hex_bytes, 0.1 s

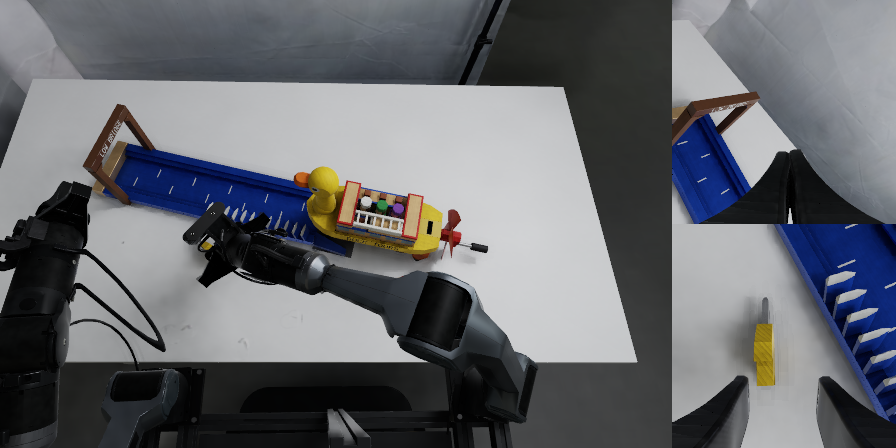R -200 742 262, -49 79 37, 62 2 78, 36. L -348 494 246, -22 31 92, 64 -67 38, 0. Camera 851, 2 92 38, 100 -2 0

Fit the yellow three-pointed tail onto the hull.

7DA7EB8357FB7F17F0A447FA8077FB800800800FFA
